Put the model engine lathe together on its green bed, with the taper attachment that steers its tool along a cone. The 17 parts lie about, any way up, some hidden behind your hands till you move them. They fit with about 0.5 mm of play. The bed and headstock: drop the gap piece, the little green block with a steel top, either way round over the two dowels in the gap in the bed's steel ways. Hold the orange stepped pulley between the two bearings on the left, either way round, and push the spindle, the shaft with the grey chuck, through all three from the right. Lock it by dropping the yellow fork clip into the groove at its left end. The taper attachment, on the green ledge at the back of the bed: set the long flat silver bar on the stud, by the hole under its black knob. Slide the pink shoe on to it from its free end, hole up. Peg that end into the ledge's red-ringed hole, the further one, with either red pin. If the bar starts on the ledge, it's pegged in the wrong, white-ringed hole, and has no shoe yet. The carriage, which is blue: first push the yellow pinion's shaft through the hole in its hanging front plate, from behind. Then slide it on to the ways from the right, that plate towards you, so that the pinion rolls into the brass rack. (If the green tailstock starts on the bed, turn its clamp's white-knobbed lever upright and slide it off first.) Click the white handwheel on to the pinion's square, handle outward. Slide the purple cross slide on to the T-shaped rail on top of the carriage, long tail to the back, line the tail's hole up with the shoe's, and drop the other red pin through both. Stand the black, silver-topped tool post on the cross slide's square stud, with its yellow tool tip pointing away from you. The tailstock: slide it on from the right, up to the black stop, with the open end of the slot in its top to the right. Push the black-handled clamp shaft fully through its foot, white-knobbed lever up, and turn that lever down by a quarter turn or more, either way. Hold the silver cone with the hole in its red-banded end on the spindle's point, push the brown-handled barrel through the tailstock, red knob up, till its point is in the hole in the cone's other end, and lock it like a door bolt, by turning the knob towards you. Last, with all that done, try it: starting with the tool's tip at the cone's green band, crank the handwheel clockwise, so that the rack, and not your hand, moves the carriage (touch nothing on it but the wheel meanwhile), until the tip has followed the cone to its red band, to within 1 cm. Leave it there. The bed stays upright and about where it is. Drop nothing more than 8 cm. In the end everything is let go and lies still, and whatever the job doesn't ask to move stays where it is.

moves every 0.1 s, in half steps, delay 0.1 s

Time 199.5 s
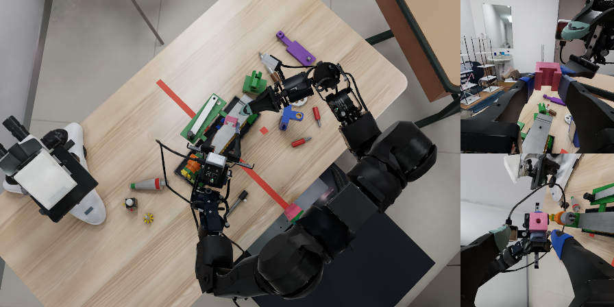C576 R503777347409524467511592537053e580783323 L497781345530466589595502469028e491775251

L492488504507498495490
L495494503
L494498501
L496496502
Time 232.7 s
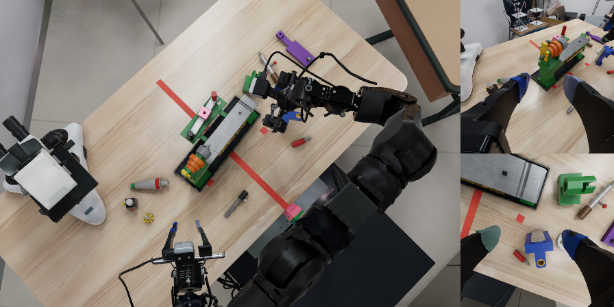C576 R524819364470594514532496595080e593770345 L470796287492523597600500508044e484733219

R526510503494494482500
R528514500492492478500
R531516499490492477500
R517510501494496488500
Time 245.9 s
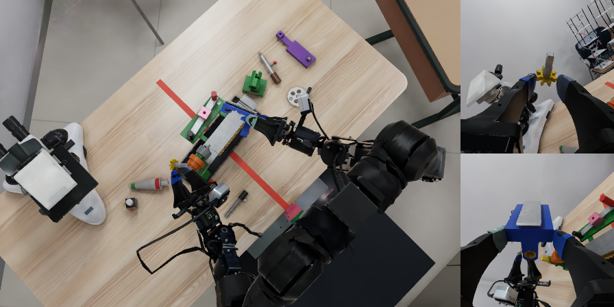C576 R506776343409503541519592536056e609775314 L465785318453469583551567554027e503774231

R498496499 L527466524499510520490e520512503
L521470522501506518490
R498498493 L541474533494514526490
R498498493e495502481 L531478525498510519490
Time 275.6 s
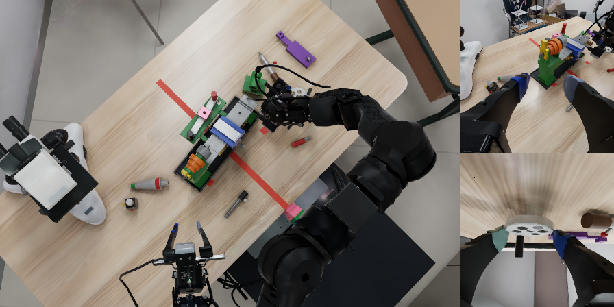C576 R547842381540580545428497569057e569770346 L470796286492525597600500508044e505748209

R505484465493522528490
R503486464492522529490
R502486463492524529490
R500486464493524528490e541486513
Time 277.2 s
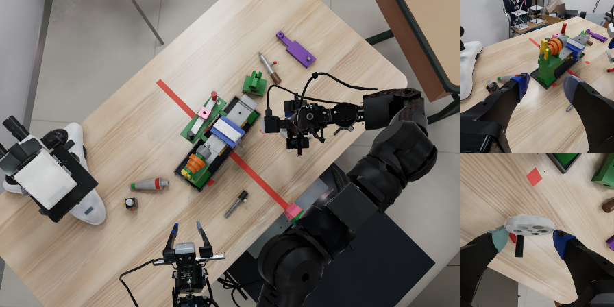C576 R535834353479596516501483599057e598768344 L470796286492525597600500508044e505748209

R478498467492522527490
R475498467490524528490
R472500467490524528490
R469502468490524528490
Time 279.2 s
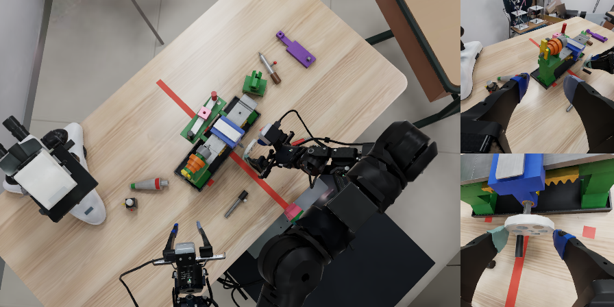C576 R510835338427562531556527578057e597780317 L470796286492525597600500508044e505748209

R491508495495506506490
R497506495
hold
hold
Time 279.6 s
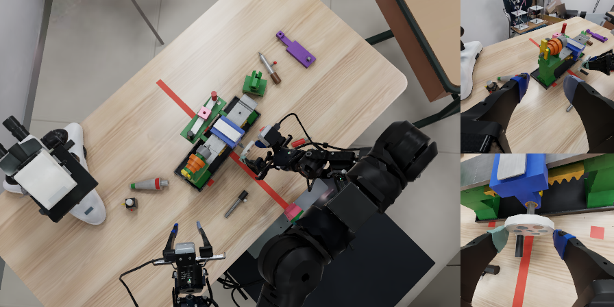C576 R509835338427560531557530576057e596781316 L470796286492525597600500508044e505748209

hold
R499500502
R496500502
R495500503
R495500503
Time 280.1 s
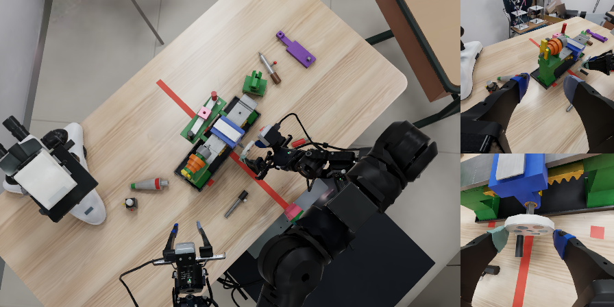C576 R508835338427560531558531576057e596781316 L470796286492525597600500508044e505748209

R495500503
R496500502
R495500503
R495500503
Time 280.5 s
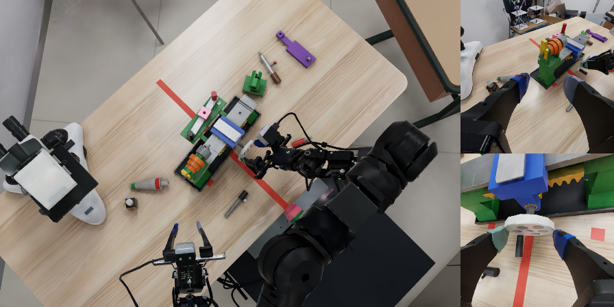C576 R508835338427560531558531576057e595781316 L470796286492525597600500508044e505748209

R493500505
R493500505
R493500505
R493500505
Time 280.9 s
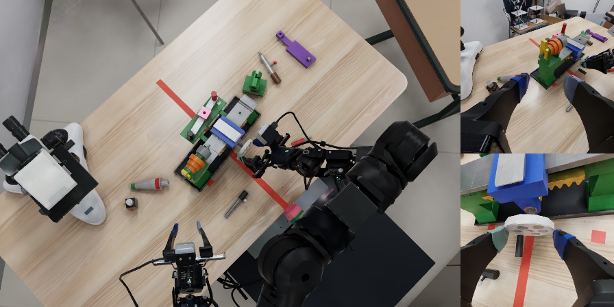C576 R507836339427560531558531576057e594781316 L470796286492525597600500508044e505748209

R493500505
R493498505
R495498503
hold
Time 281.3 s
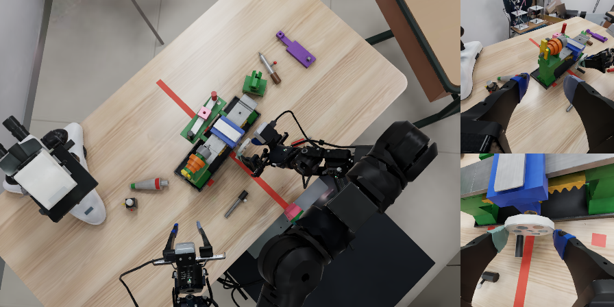C576 R506835340427560531557531576057e594782317 L470796286492525597600500508044e505748209

hold
hold
hold
hold
hold
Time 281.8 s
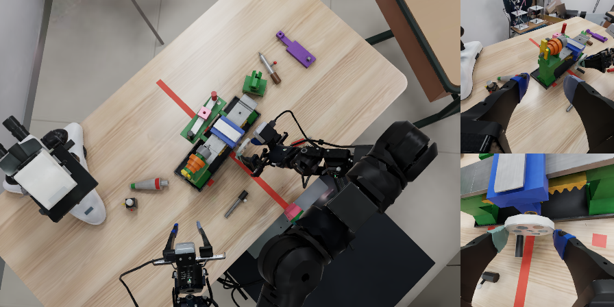C576 R506836340427561531557531576057e593782317 L470796286492525597600500508044e505748209

hold
R503500500
R506502499502502501490
R499500504
R494500508
R490500510
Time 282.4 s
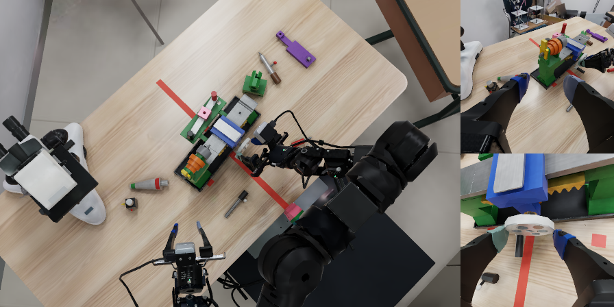C576 R506836340427560532558531576057e593782317 L470796286492525597600500508044e505748209

R488498511
R492498507
R492500507
R491500508
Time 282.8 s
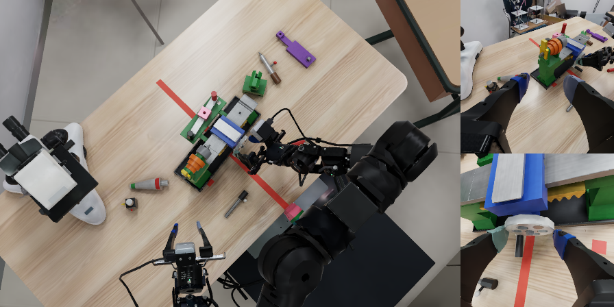C576 R504835342427560532558530576057e591782317 L470796286492525597600500508044e505748209

R493500505
R496498505
R496498505
R496498505
R496498505
R496498505
R496498505
R496498505
R497498503
R496498505
R496498505
R497498503
R497498503
R496498505
R499498502500500500518
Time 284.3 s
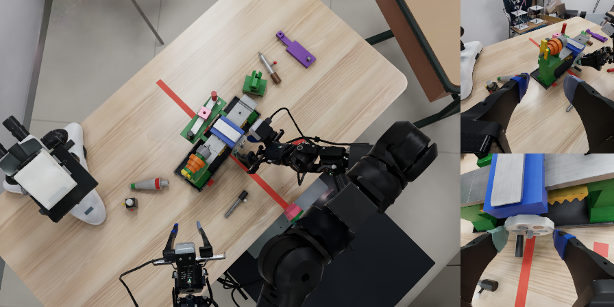C576 R503836342427560531558531576057e591782318 L470796286492525597600500508044e505748209

R502500501500500500518
R503500500500500500512
R504502498
R512494494
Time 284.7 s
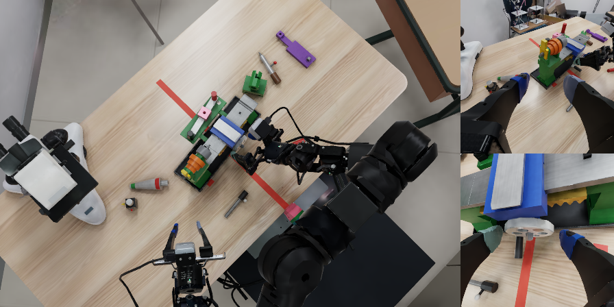C576 R503835342427560532558531576074e591782318 L470796286492525597600500508044e505748209

R523486490
R538476484
R548470479
R534482484
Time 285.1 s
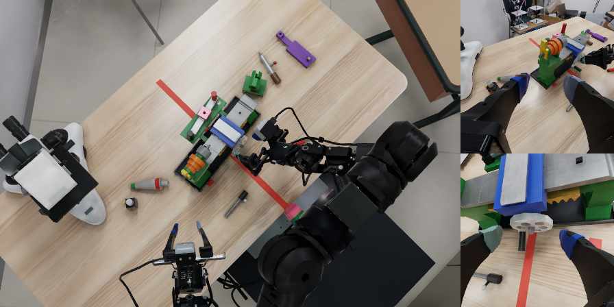C576 R508830340426559532558531575074e595781317 L470796286492525597600500508044e505748209

R518496491
R507502498
R504500498
R504500498
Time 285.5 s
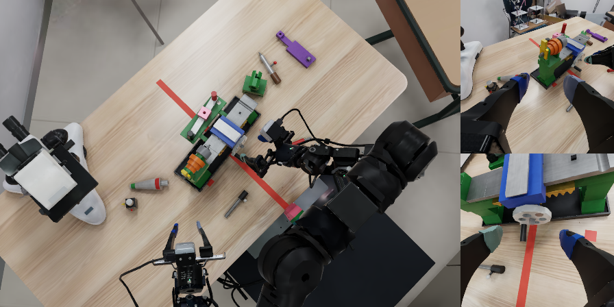C576 R509830339426560532558532575074e599780317 L470796286492525597600500508044e505748209

R504500498
hold
hold
hold
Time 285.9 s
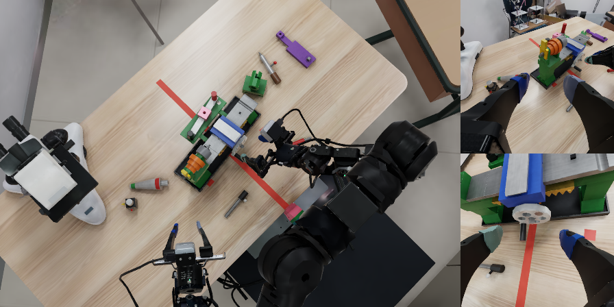C576 R510830339426560532558531575074e599779317 L470796286492525597600500508044e505748209

hold
R522494518500500500476
R546486535500500500476
R556484545501502498487
R555496547501502496500
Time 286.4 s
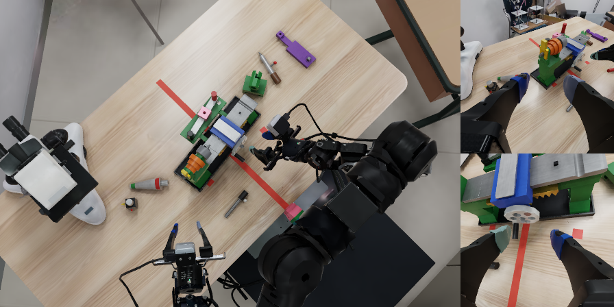C576 R515828344427560532558531575051e603777319 L470796286492525597600500508044e505748209

R554508548501500496500
R554514554503502493500
R555518557503504490500
R555520557503504490500
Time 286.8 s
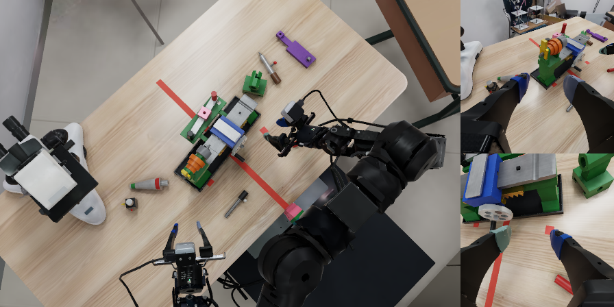C576 R526829354429562533560527575051e610772323 L470796286492525597600500508044e505748209

R555520557503504490500
R553520558504504488500
R552520560504504488500
R549520560503504490500
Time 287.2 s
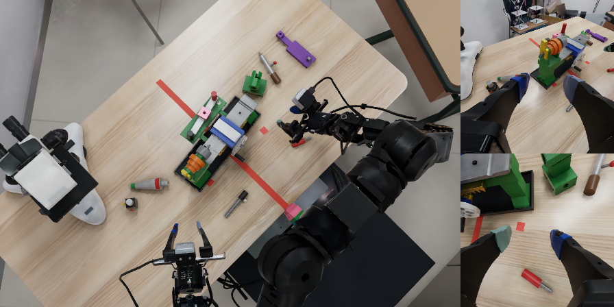C576 R535832363434566536562522575051e612770326 L470796286492525597600500508044e505748209

R548518562503504490500
R547516566503504490500
R545516565503504490500
R546516568504506488500e492502514
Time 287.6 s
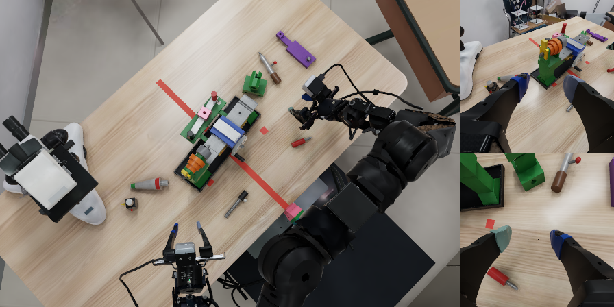C576 R544836374439570538565516575051e613768330 L470796286492525597600500508044e505748209

R544514566504506488500e487504513
R541512567505506491500
R539512567505504491500
R539508573505504491500
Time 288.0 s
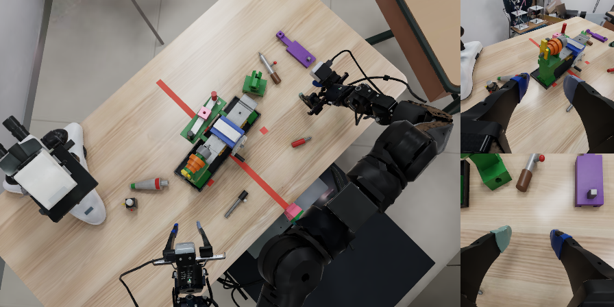C576 R552839386446573541568510573051e611768333 L470796286492525597600500508044e505748209

R533504568505504491500
R521502545503502493500
R511496537
R508494535500500497500
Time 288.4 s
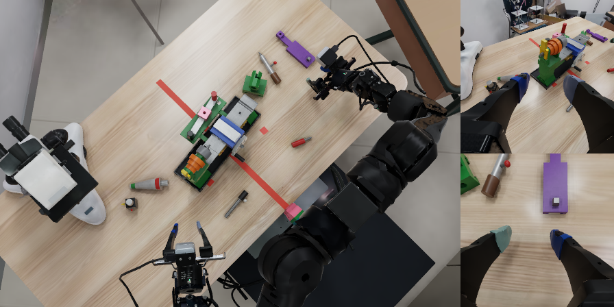C576 R558840396450575543569504572051e607768337 L470796286492525597600500508044e505748209

R508492537
R505492529503502497500
R504494524
R503496518
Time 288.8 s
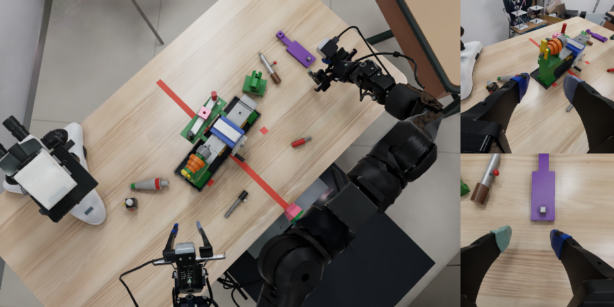C576 R559839402452576544570502572051e605767340 L470796286492525597600500508044e505748209

R506498518
R505498517
R505496517501502498500
R503496515
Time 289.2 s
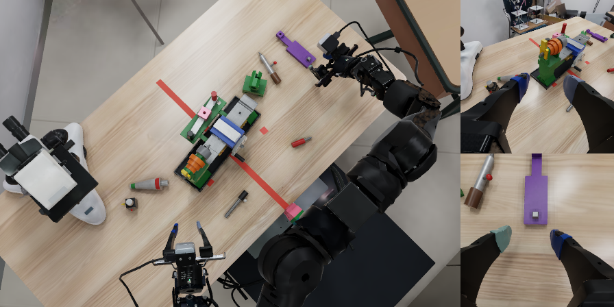C576 R560838406452576545570502571051e604767342 L470796286492525597600500508044e505748209

R502500510
R502502504
hold
hold
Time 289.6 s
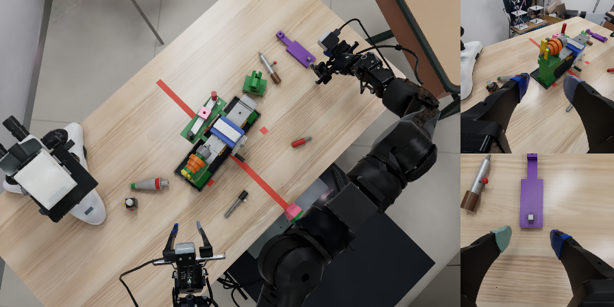C576 R560837407453576545570501571051e602767342 L470796286492525597600500508044e505748209

hold
R492512504498500499479
R485520509498500499479
R481516508499500502489
R481512508
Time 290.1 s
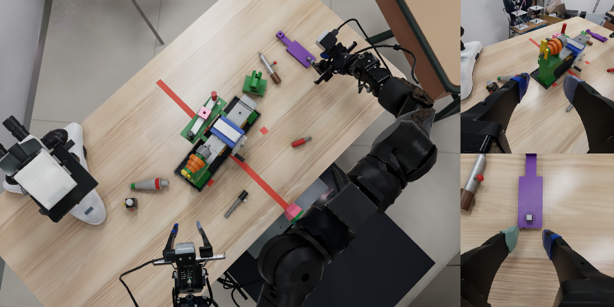C576 R559840408454577544570501571030e599768343 L470796286492525597600500508044e505748209

R485512509
R487512507
R489512507
R489512507
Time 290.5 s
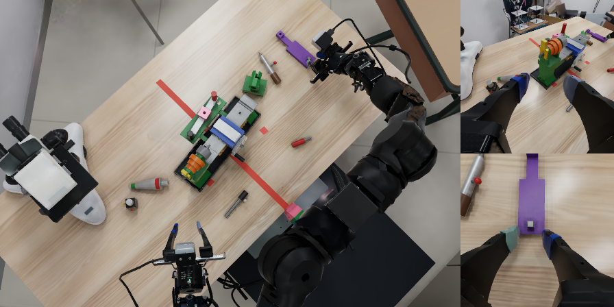C576 R557842409454577545570501571030e595769345 L470796286492525597600500508044e505748209

R489512507
R488506506
R492502504499500502470
R494500501499500502470
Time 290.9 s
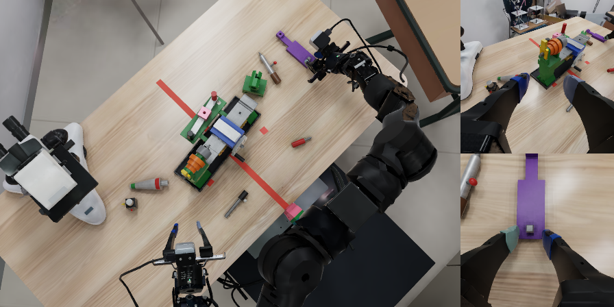C576 R556844411454577544570501571016e590769346 L470796286492525597600500508044e505748209

R497500500502500501484
R497500500502500501491
R496500499500500500491
R498500499500500500491
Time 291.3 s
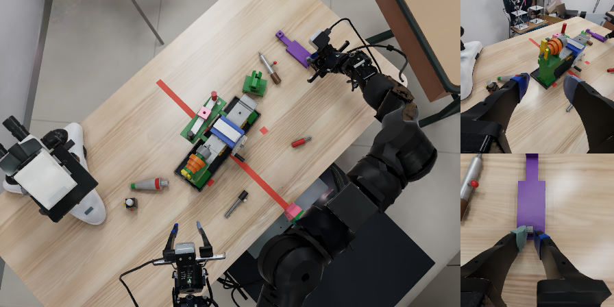C576 R556844411453577544570501572009e591769346 L470796286492525597600500508044e505748209

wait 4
R501478496
R505456491500498500492
R519462469502492501492
R539486449503486500492
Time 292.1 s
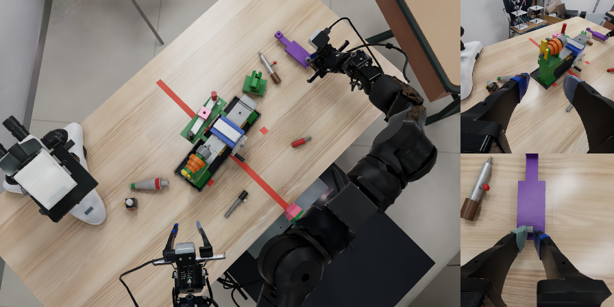C576 R555838408451576544568501573009e598768344 L470796286492525597600500508044e505748209

R544506435498486496491
R544504435497486497491
R540498437500486500492
R536498442500488500492
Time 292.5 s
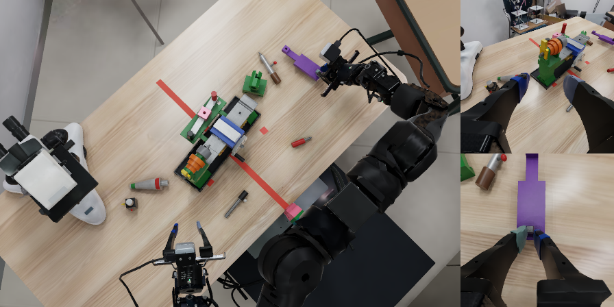C576 R562839397449577539561501579009e609765339 L470796286492525597600500508044e505748209

R540502437498486499491
R539500436501486498492
R540500440500486497492
R535502441498486499492
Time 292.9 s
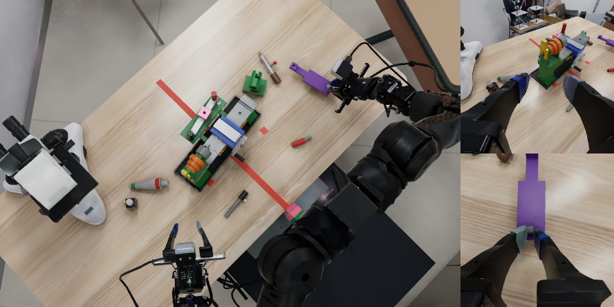C576 R570839383445576533553501585009e618759335 L470796286492525597600500508044e505748209

R532500451500488497492
R527500457500490497492
R521498468500492500492
R517498475
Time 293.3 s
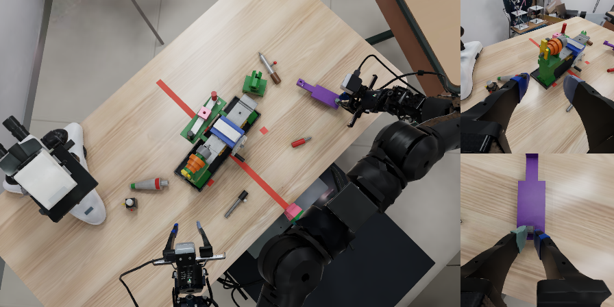C576 R575839375443577529547502588009e622754333 L470796286492525597600500508044e505748209

R510498485501496498491
R505506494
R500510500e496516489
R500514503e493520489
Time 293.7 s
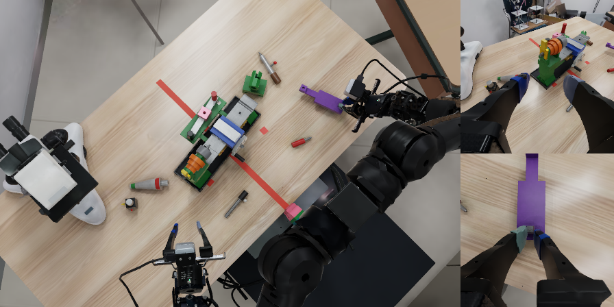C576 R576840372443577528545500589009e623754332 L470796286492525597600500508044e505748209

R500516503
R501514506
R499514502
R499508502
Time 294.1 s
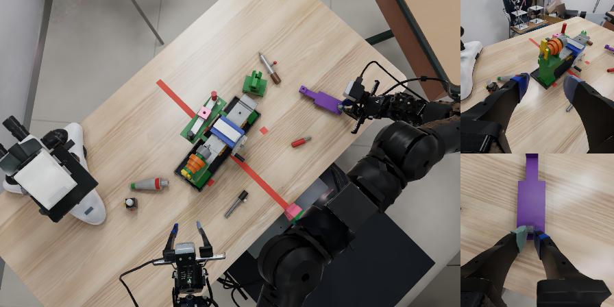C576 R576842373443577529546500589009e622757331 L470796286492525597600500508044e505748209

R500502503
R500500503
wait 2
R500504503
R500508503
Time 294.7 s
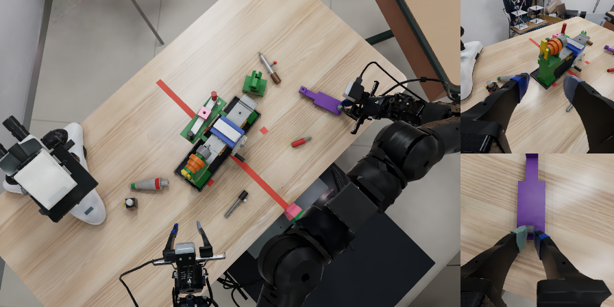C576 R576843373443577529546500589009e621758331 L470796286492525597600500508044e505748209

R499508502
R497508503
R499506502
hold
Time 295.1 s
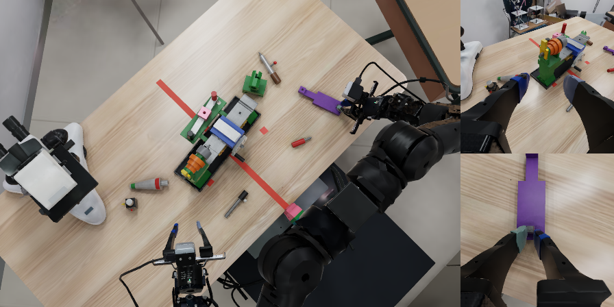C576 R576844373442576529546501589009e620759331 L470796286492525597600500508044e505748209

R503504500
R503502500
R504502498
R503502497
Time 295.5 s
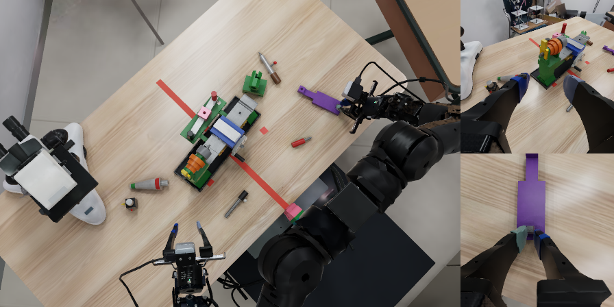C576 R575844373442576529546501589009e620759331 L470796286492525597600500508044e505748209

hold
R500502500500500500518
R500500500500500500518
R502500501500500500513
hold
R510484498
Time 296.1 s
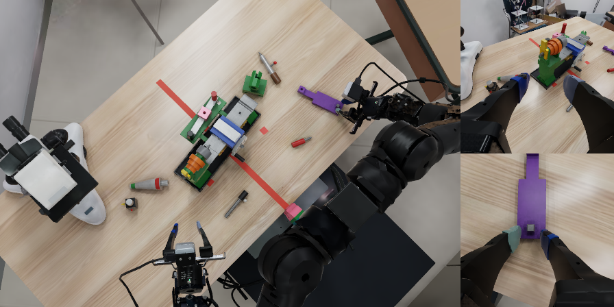C576 R576845373443577529546501589026e620759331 L470796286492525597600500508044e505748209

R523468490
R527460488500500500524
R526460487498500499524
R498478499493500487513
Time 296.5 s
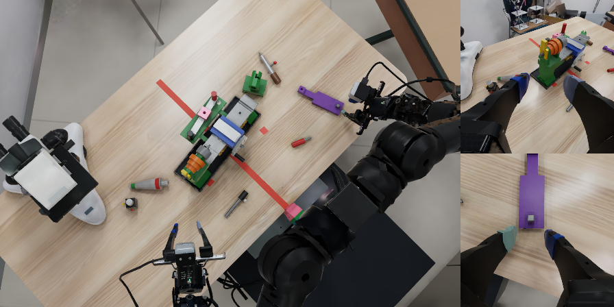C576 R581839371444577529546501589048e623753332 L470796286492525597600500508044e505748209

R476496511487502474500
R451494522486502476500
R445492527486500476500
R449494526488498477500
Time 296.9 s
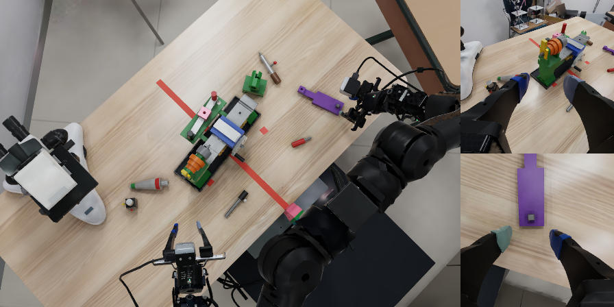C576 R578840372464591519548501588049e622752335 L470796286492525597600500508044e505748209

R450492527491498482500
R457494519492500488500
R469494513
R477498512497500497500
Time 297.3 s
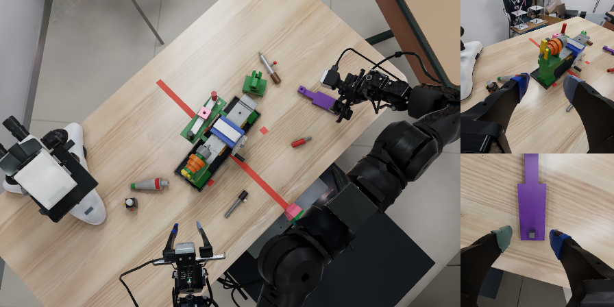C576 R571839376473595514547500589049e617757339 L470796286492525597600500508044e505748209

R485500509495498491500
R480500509495498491500
R477498512496498492500
R478500511496500492500
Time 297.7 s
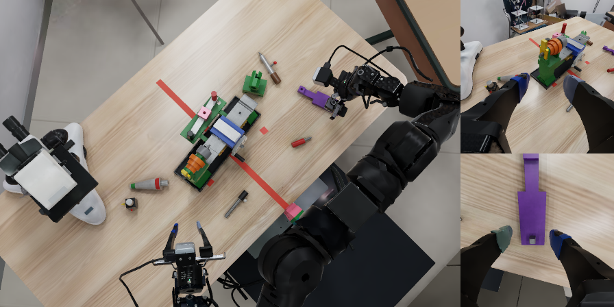C576 R569840376481598509546500589049e613760341 L470796286492525597600500508044e505748209

R481498511497500495500
R487498507
R493498505
hold
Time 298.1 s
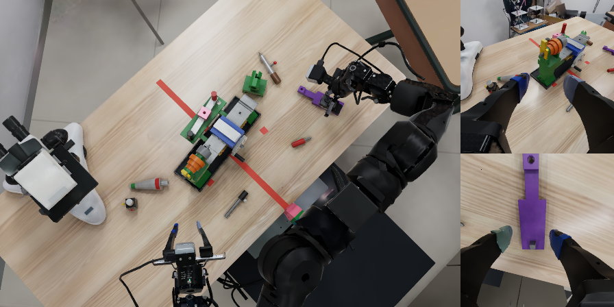C576 R567840378484598508546501589049e610762342 L470796286492525597600500508044e505748209

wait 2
R493514505
R492524507
R489522504
R492518504
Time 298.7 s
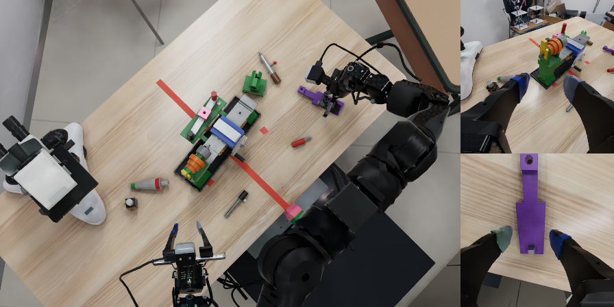C576 R566844378485599507546501589049e608764342 L470796286492525597600500508044e505748209

R493516505
R495516503
R493514502
R494514501
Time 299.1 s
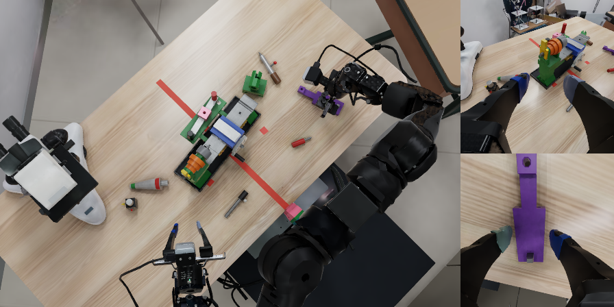C576 R565847379484598507546501589049e605766342 L470796286492525597600500508044e505748209

R494514501
R496512502
R496506502502500501480
R499500502502500501480
